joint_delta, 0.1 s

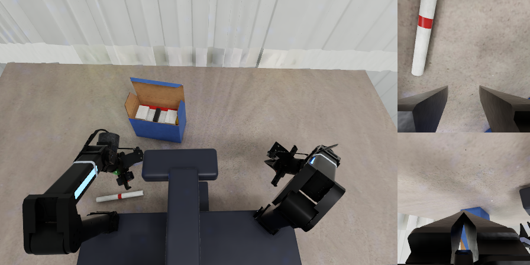R joints -46 86 44 -57 -44 -101, 224 -306 134, 43 55 -71, -78 62 1, 0. L joints -2 75 35 -41 7 64, 215 228 88, 15 -12 -98, 89 44 8, 39. Camera -97 -32 945, 49 -2 -87, -2 -100 1

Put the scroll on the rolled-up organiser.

L535472417478445671505
